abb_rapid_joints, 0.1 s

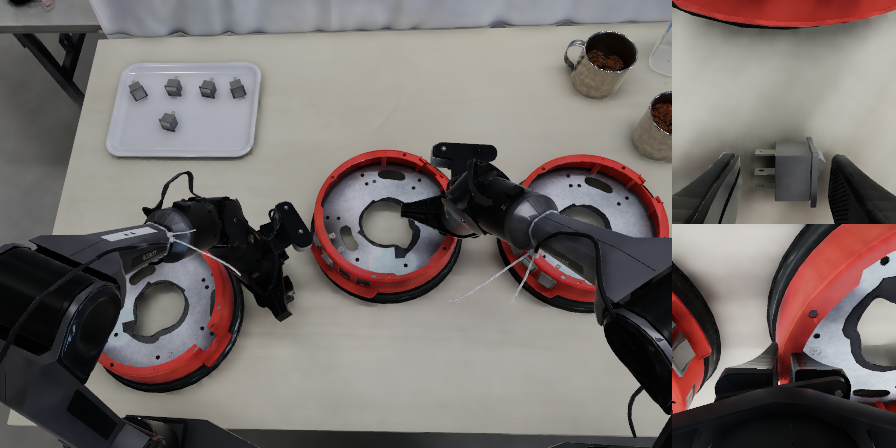R joints 35 110 -64 -16 36 51, 338 -104 63, 27 -2 -96, 5 100 0, 8. L joints -20 105 -44 -23 35 57, 242 156 22, -4 -22 -98, -85 -51 15, 45. Camera 0 1 853, 38 8 -92, 6 -100 -7
T_ROB_R: MoveAbsJ [34.8,109.8,-63.9,-16.4,36.4,50.7], vmax, fine, tool0;
T_ROB_R: g_MoveTo 8.1;
T_ROB_L: MoveAbsJ [-20.3,104.5,-44.0,-22.8,35.0,57.2], vmax, fine, tool0;
T_ROB_L: g_MoveTo 45.3;

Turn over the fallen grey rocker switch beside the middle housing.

T_ROB_R: MoveAbsJ [35.2,110.7,-63.1,-16.0,36.3,50.4], vmax, fine, tool0;
T_ROB_R: g_MoveTo 0.0;
T_ROB_L: MoveAbsJ [-19.7,102.5,-45.2,-21.2,38.7,55.8], vmax, fine, tool0;
T_ROB_L: g_MoveTo 46.0;
